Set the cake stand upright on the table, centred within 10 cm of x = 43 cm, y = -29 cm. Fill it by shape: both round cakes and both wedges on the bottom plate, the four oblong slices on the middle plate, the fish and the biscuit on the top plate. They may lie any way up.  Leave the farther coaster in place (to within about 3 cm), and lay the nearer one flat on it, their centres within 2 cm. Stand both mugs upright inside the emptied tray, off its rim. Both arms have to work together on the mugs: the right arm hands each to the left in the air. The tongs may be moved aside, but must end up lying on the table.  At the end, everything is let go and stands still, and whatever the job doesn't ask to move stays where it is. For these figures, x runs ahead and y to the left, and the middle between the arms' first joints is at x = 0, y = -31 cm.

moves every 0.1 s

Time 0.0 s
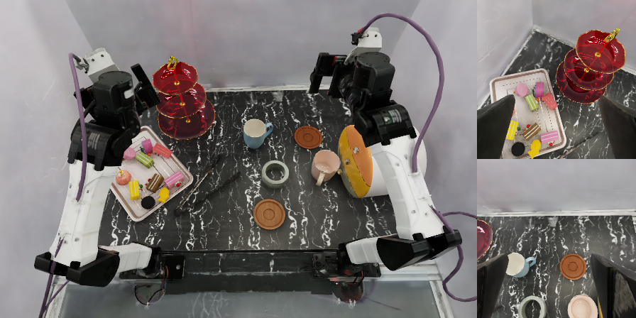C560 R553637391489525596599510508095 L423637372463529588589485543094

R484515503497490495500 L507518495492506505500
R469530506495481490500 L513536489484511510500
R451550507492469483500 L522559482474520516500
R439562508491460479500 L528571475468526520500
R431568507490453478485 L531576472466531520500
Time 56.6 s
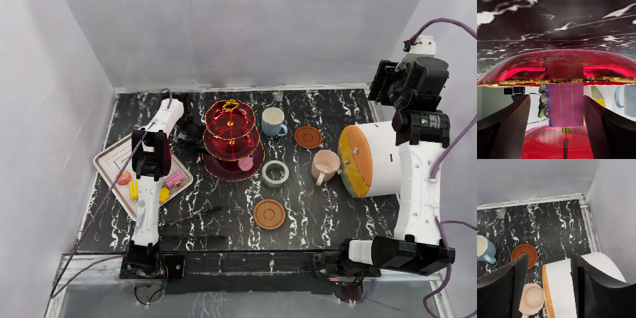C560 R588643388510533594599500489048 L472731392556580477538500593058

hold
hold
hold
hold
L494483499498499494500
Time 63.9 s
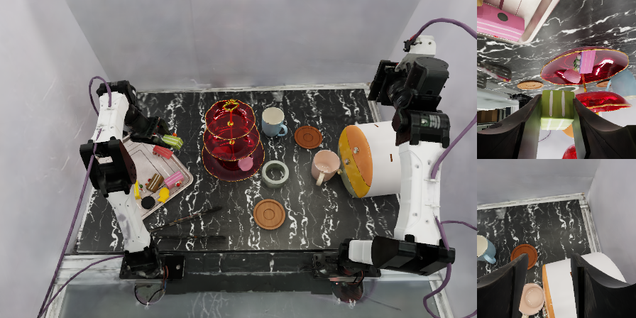C560 R588643388510533594599500489048 L432708384537593498525492597028

L571463498491469489490
L562474502492472492490
L552484504492475495490
L545490505492478497490
L538492505494480498490
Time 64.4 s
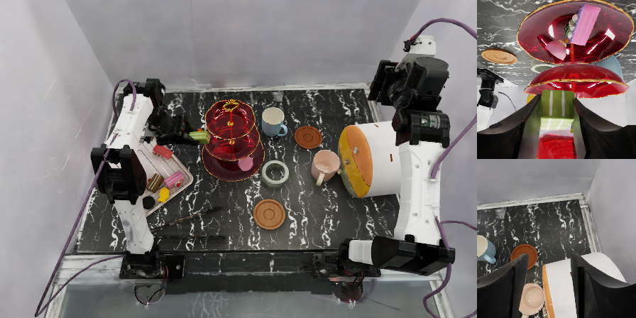C560 R588643388510533594599500489048 L458701382542591498499503600028

L534494504495481499490
L528498503495483502490
L525499503495485504490
L515503503496489509490
L507507503496492513490
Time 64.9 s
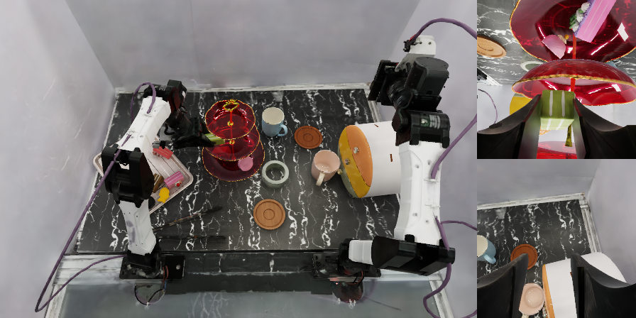C560 R588643388510533594599500489048 L469703382536593496487509599028

L501509508498494512490
L499514510497495511490
L497514506496495507490
L497509503496496504490
L498502501497496502490
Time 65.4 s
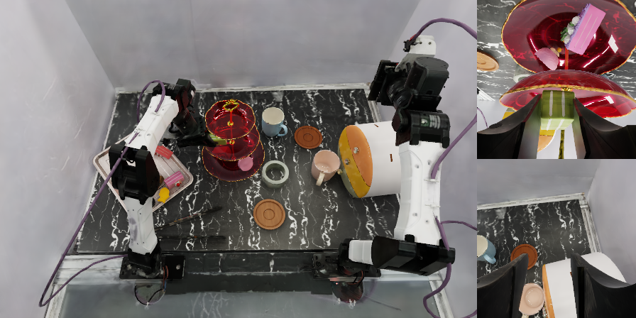C560 R588643388510533594599500489048 L470707384527596497485508599028

L499499501498496501490
L499499500498496500490
L500499500498497500490
L500499500498497500490
L500499500498497500490
L500499500498497500519
L501499500498497500519
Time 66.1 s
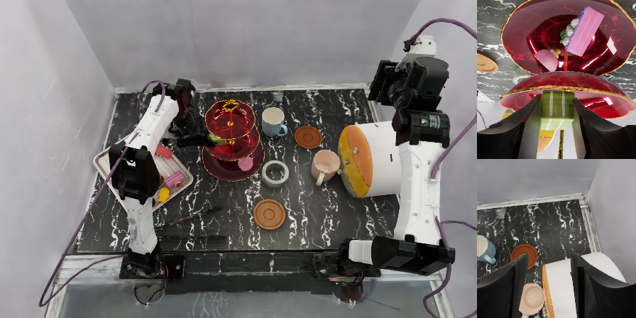C560 R588643388510533594599500489048 L469707384526597497484507598028

L501499500498497499519
L501498500498497499500
L501498500498498499500
L501499500498498499500
L501498500498498499500
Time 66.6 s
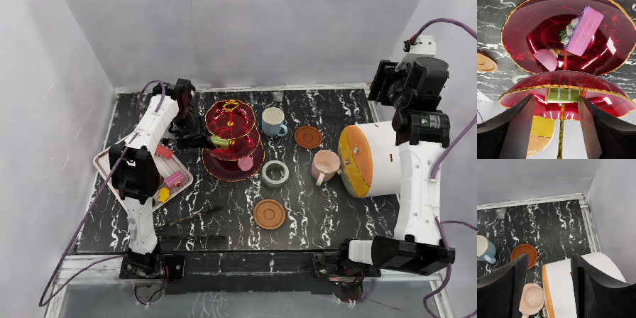C560 R588643388510533594599500489048 L469707384526597497483507598047

L501490499500498490500
L502481499502498481500
L488474498506503482500
L472467500510508487500
L451471507515516497500
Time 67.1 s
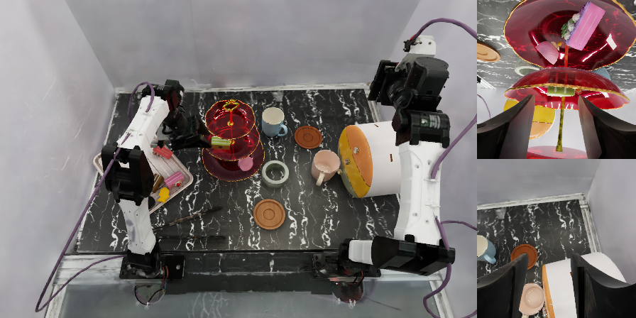C560 R588643388510533594599500489048 L464704385536593498485507599047

L438481509515522504500
L427496510513527509507
L419514511509529513507
L416534510503530514512
L417541509501530514507
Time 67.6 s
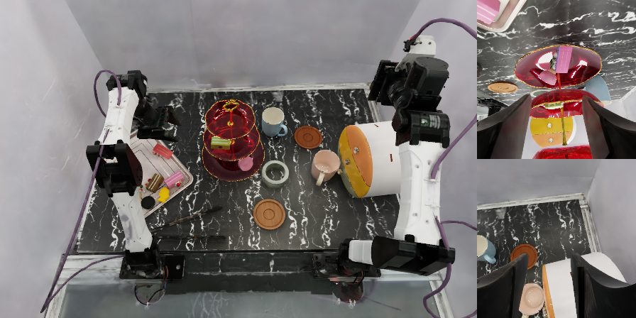C560 R588643388510533594599500489048 L436705391527596505510492599057

L424542509500529513507
L430540509500528512500
L446540508500523510500
L460541507498518507500
L481535500496512503500
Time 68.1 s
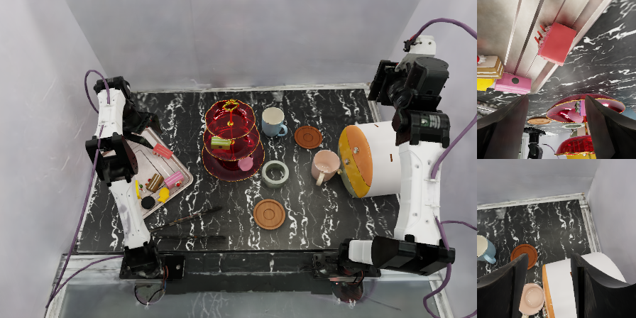C560 R588643388510533594599500489048 L414721395516599497536497593062

L494527500496507501500
L499516499498504500500
L499508500
L498507500
L498505500
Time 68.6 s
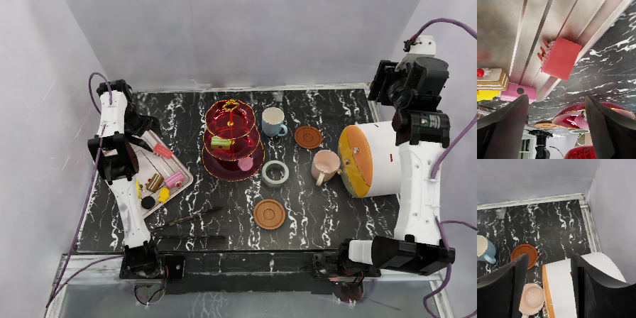C560 R588643388510533594599500489048 L414725395516599494539499592062

L498505500
L499505500
L498505500
L499505500
L498505500
L499505500
L498505500
L498505500
L498505500
L499505500
L499505500
L499505500
L499505500
L499505500
L499505500
L499505500
L499505499
L499505499
L499504499
L498503500
L499503500
L499503500
L502503505508505494500
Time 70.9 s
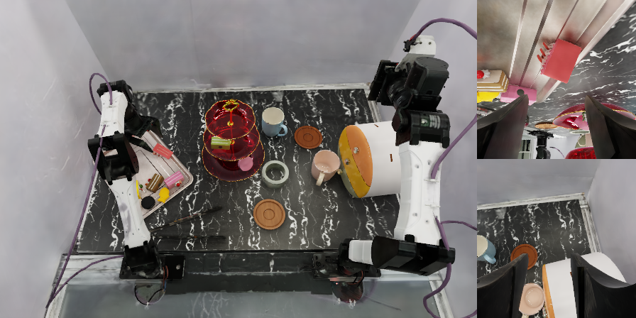C560 R588643388510533594599500489048 L414727395516599494540499592062

L505502509517510489500
L506501506523515485500
L503489507530517483500
L498485511531514486500
L497490513527512489500
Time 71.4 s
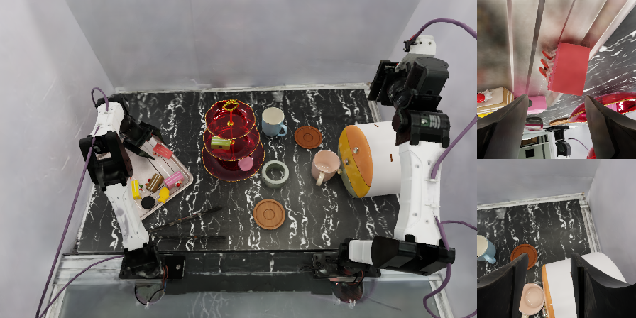C560 R588643388510533594599500489048 L415732390531595504551480584062

L502507515518508493500
L506521515510505496500
L508522513506503497500
L509521510503502497500
L505515506502502497500
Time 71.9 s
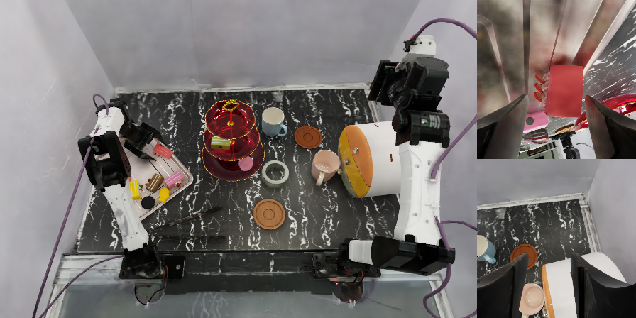C560 R588643388510533594599500489048 L415737393533594511554471579062

L500508504501501498500
L499502503502500498460
L500500503502500498460
L501500504502501498460
L501500503502501498467
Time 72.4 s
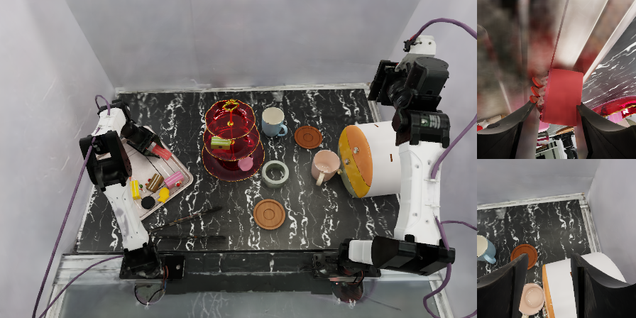C560 R588643388510533594599500489048 L415739393534594510555472579031

L501500503502501498470
L501500503502500498470
L501501503502500498470
L507480502500498497490
L513459500499497495490
L535450492492485493490
L554446483486473491490
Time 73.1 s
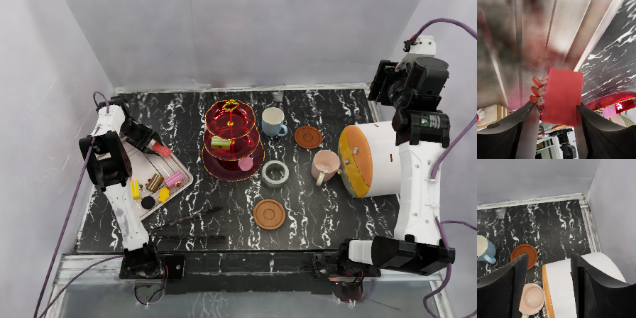C560 R588643388510533594599500489048 L416735393534594510553473580031

L578451475481466489490
L589454474480462487490
L584464479481463487490
L575473483481465487490
L562482490483470488490
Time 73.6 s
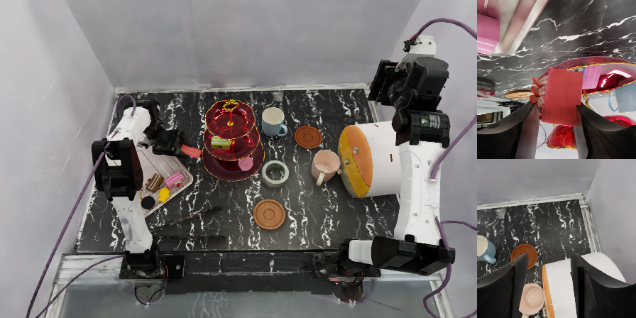C560 R588643388510533594599500489048 L447723382540592499522491597031

L552488495485474488490
L544494498486479489490
L540497498487482488490
L535501498487485490490
L532508496486486491490
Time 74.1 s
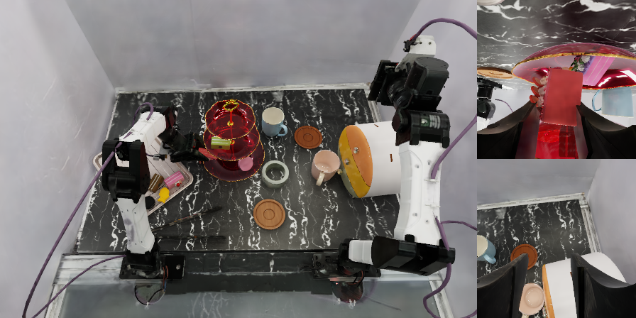C560 R588643388510533594599500489048 L464724380548587493499508600031

L525515497488489497490
L518523498490492503490
L511524501492494506490
L505522503495496507490
L501514504497497505490
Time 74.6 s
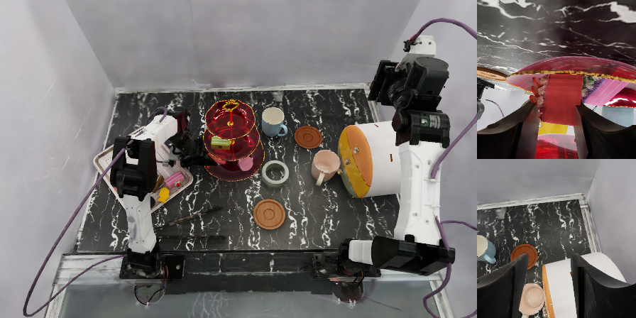C560 R588643388510533594599500489048 L470731379545588487494517598031

L499507505499497503490
L499502505499497502490
L499501505
L500501505
L500500505
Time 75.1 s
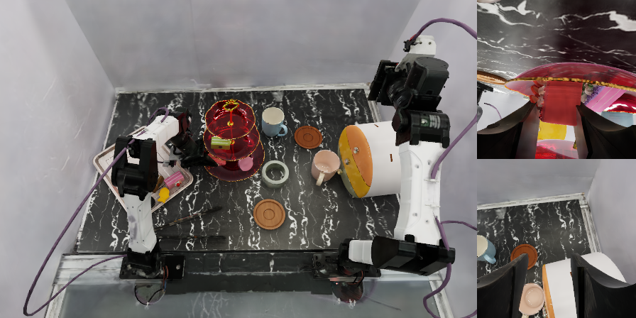C560 R588643388510533594599500489048 L470732379543589487493518598031

L500500504
L500500504
L500500504
L500500504
L500500504
L500500504
L500500504
L500500502
hold
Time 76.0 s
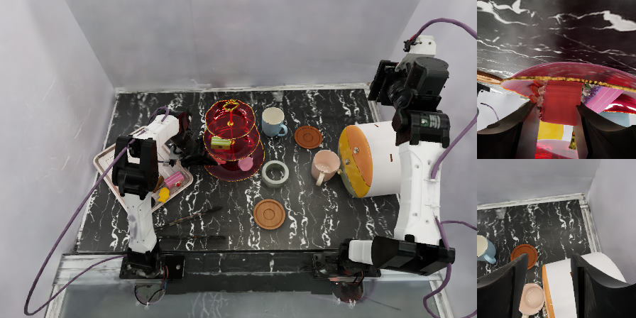C560 R588643388510533594599500489048 L470732380543589487492518598031

hold
hold
L500500499500500499528
L500500499500500499528
L500500499500500499526
hold
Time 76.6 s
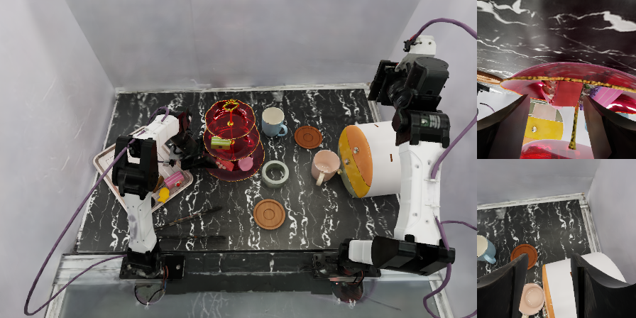C560 R588643388510533594599500489048 L470732380543589487491518598058

hold
hold
hold
L498489496501499492500
L495478494502498485500
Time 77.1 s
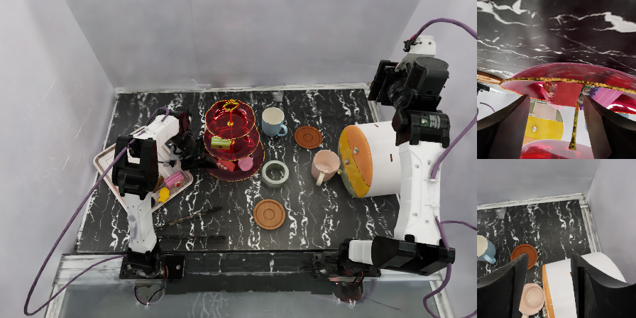C560 R588643388510533594599500489048 L470733379545588487491519598058

L481476488505499494500
L467473486510500506500
L459473481514504517500
L454477475514506524500
L438485466513510533500
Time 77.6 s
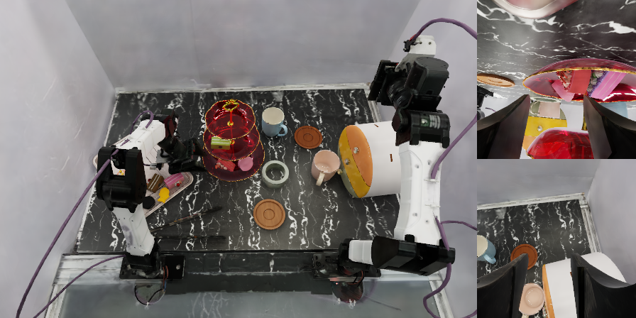C560 R588643388510533594599500489048 L459726373537593496489508599058

L424491458511512540500
L414493451510515546500
L409492449510517549500
L409493452509519551504
L408494455507520553500
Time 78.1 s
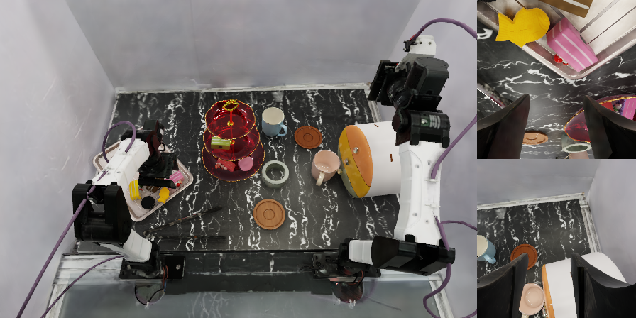C560 R588643388510533594599500489048 L434723355490599508505493600060

L416498461505519551500
L423500465504518549500
L441508477503515539500
L457513487503512531500
L474515498502508520500
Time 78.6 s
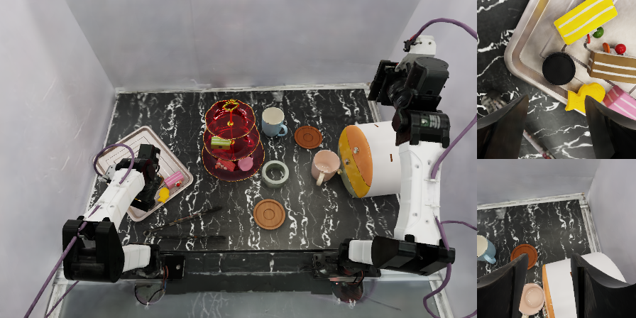C560 R588643388510533594599500489048 L414729340452586513525499597061

L485515503501505512500
L490506508502503507500
L492501508502502506500
L492499506501502506500
L492498504501502506500
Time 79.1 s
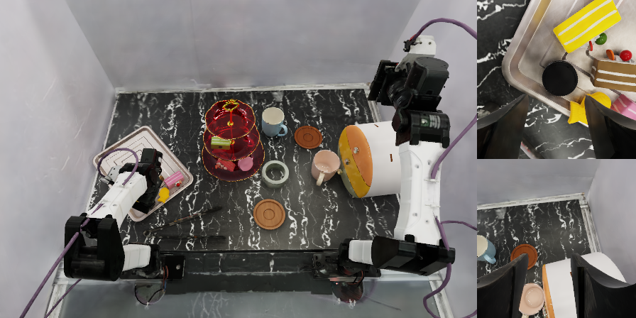C560 R588643388510533594599500489048 L413732341449585515527499596061

L492498502501502506500
L491498502501502506500
L491498502500501506500
L492497502500501506500
L492497502501501506500
L492497502501501506500
L492497502501501506500
L492497502501501506500
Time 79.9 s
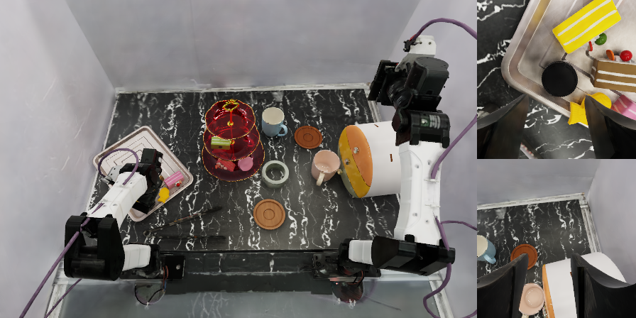C560 R588643388510533594599500489048 L413732341449584515528499596061

L492497502501501506500
L493497502500501505500
L495498501500501503500
L497499500
L498499500
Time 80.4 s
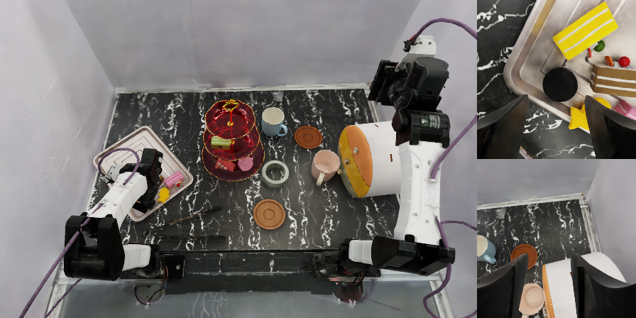C560 R588643388510533594599500489048 L411732341446582516528500596061

hold
L499508504502500501500
L500517507503500500500
L500526506
L500529506
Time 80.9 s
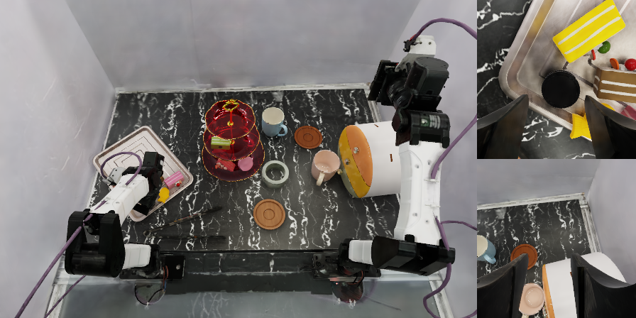C560 R588643388510533594599500489048 L411737341445582516529500596061

L501524504501500500500
L501518503501500500500
L501507503
L501501500
L502501498499500498460
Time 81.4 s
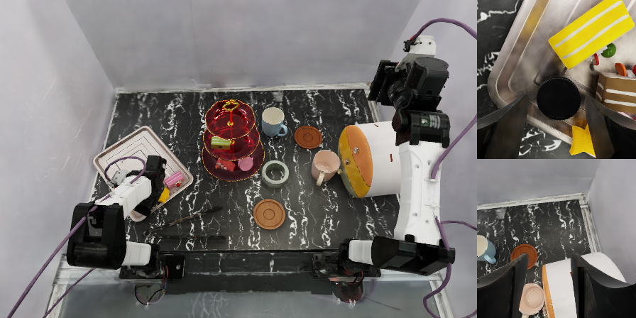C560 R588643388510533594599500489048 L410742342444581517529500596056

L502501498499500498460
L502501498499500498460
L502501498499500498460
L502501498499500498460
L502501498499500498460
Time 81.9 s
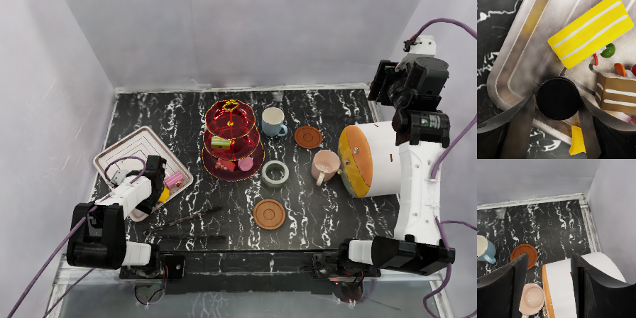C560 R588643388510533594599500489048 L410742342444581517529500596046

L503484495497501498490
L504467492495502498490
L516446498497509497490
L527432504500516496490
L542428509501525495490
L549430508501530496490
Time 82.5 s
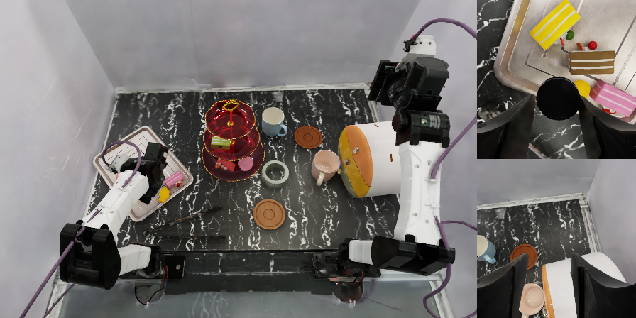C560 R588643388510533594599500489048 L418721346449581530544495590046

L553434510499532497490
L555437512499533498490
L556437514500533498490
L557439515500533499490
L557440516501533500490
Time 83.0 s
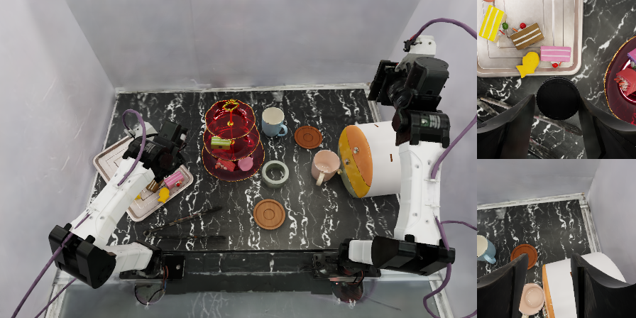C560 R588643388510533594599500489048 L439695355467578553576489564046

L558439517502534501490
L560441519504535501490
L562442521505536502490
L562451524506534503490
L562459527507533504490
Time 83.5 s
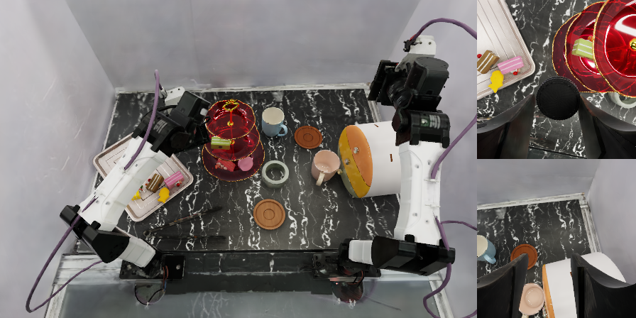C560 R588643388510533594599500489048 L462673365491572569595487527046

L557475528507529505490
L554486530508526504490
L549500530509522504490
L547508530509520503490
L543512528510518502490
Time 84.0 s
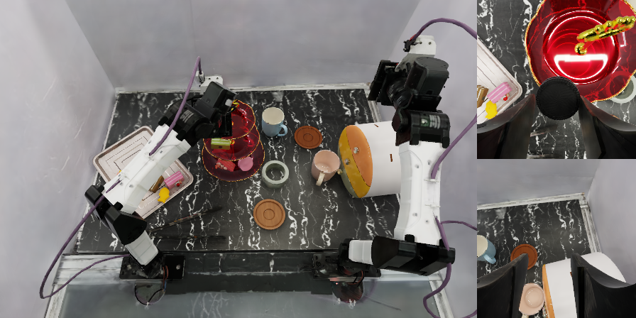C560 R588643388510533594599500489048 L477674374502569573600497500046

L539517526509516502490
L529517520507512500490
L522513515506509498490
L514509510505505497490
L509506507504503496490
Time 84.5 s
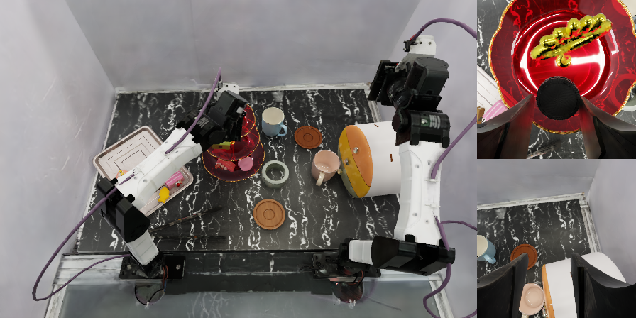C560 R588643388510533594599500489048 L483684379505567574599503490046

L507500505503503496490
L506496502502502496490
L505495500501503497490
L505496499501503497490
L505495499501502497490
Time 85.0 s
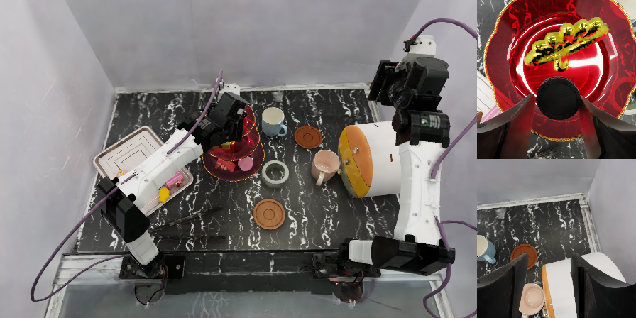C560 R588643388510533594599500489048 L483685380506565575599503489046

L505495499501502496490
L505495499501502496490
L504495500501502496490
L505495499501502496490
L505495499501502496490
L505495498501502497490
L505495499501502497490
L504495499501502497490
L504495499501502497490
L504495499501502496490
L504495499501502496490
L504495499501502497490
L504495499501502497490
L504495499501502497490
L504495499501502497490
L504495499501502497490
L504495499501502497490
L504495499501502497490
L504495499501502497490
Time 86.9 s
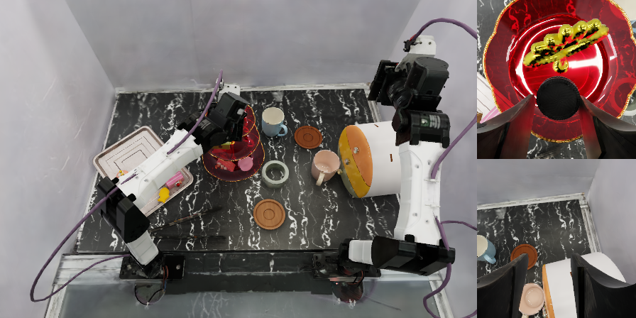C560 R588643388510533594599500489048 L483685380506565576599503489046

L503495499500502497490
L503495499500502497517
L503495499500501497517
L504495498500501497516
L503495499
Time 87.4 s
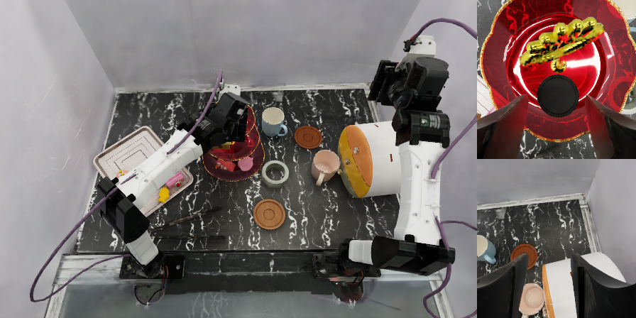C560 R588643388510533594599500489048 L484685380508565575599502488062

L502495499
L502495499
L502495499
L496484492498502500500
L490474485495504502500
L474462477492508505500
L459455472492512507500
L435474471489517514500
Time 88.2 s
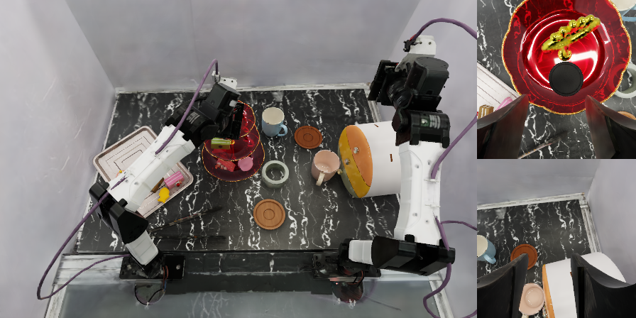C560 R588643388510533594599500489048 L478675376511569571598504481062

L419491471488521519500
L414511475486527525500
L415528479485532529500
L420542486482537531505
L423547490480540531505
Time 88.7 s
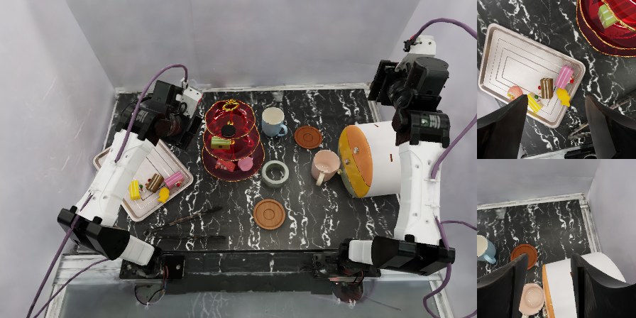C560 R588643388510533594599500489048 L443679369505582557586526455064

L424548495479542528505
L425549497478544525500
L425550497477545522500
L425553498476545520500
L424556498474546518500
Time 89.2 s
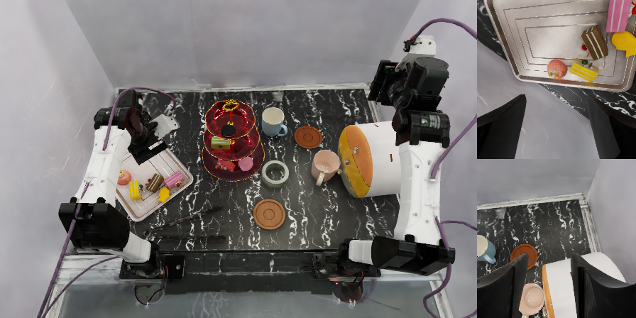C560 R588643388510533594599500489048 L411696368497595532551529419067

L423556497473546516500
L427555499474545514500
L430556500474543512500
L445554502479536509500
L457552503483529507500
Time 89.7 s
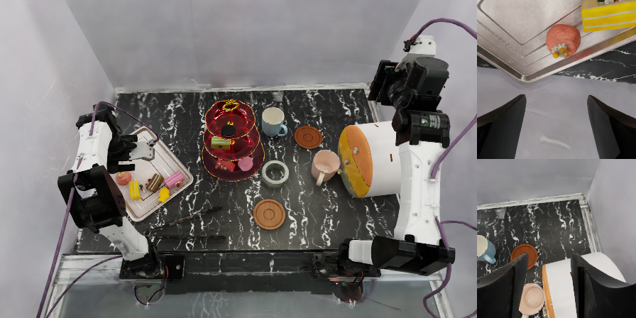C560 R588643388510533594599500489048 L384716368491599505508506400067

L479541501489519502500
L495531500494512499500
L501519499497507498500
L502512498497503498500
L502507498497502498500
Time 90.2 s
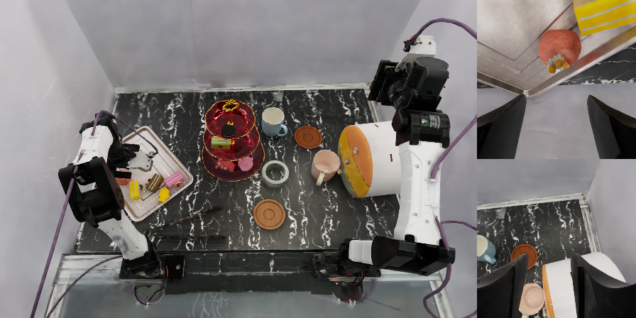C560 R588643388510533594599500489048 L381724368490599501495501400067

L501505498497501498500
L502505497497501498500
L502505497497500498500
L502506497497500498500
L502506496497500498500
L502506496497500498500
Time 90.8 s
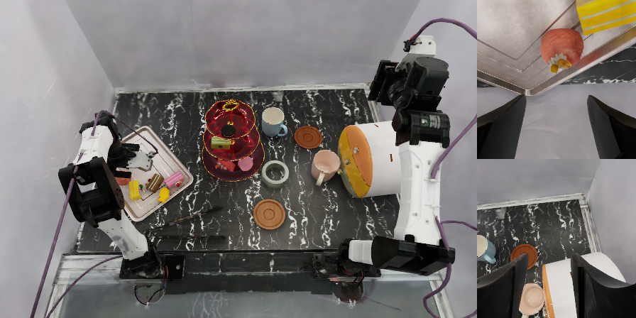C560 R588643388510533594599500489048 L381724369490599502494502400067

L502506495497500498500
L502506495496500498500
L503506495496500498500
L503505495496500498500
L502505495496500498500
L502505494496500498500
L502505494496500498500
L503505495496500498500
L502505495496500498500
L502505495496500498500
L502505495496500498500
L502505495496500498500
L502505494496500498500
L502505495497500498500
L502505496497500498500
L502504496497500498500
L501515498
L501525501499500498500
L501535500
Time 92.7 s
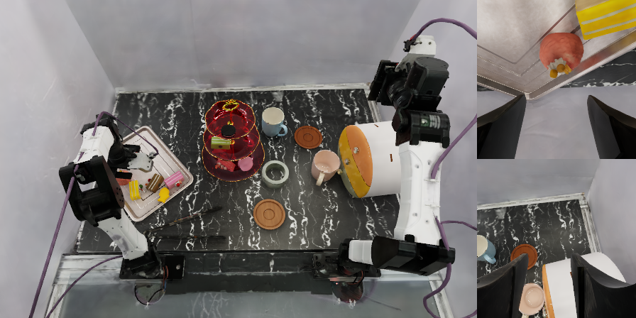C560 R588643387510533594599500489048 L381728368490600501494500400067

L501541499
L501539501500500498500
L500537503
L500531502500500498500
L501526499499500498500
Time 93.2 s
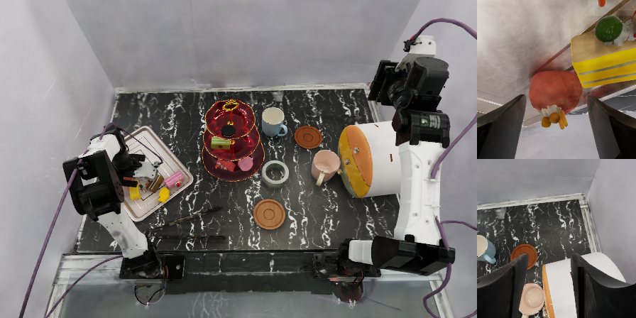C560 R588643387510533594599500489048 L382741367491600499494498400067

L501514498
L501506498
L501503498499500498460
L501502498499500498460
L501502498499500498460
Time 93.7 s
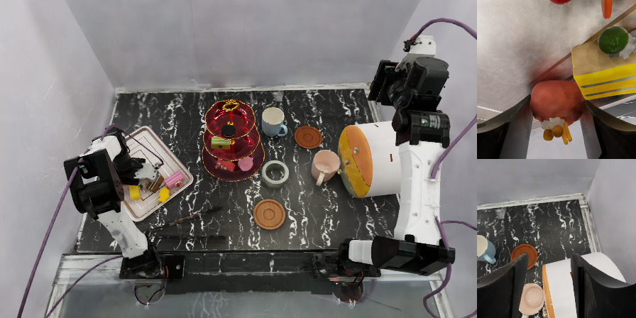C560 R588643387510533594599500489048 L382742367491600499494498400046

L501502498499500498460
L501502498499500498460
L501502498499500498460
L503483497
L506463495498501498490
L520450492499508500490
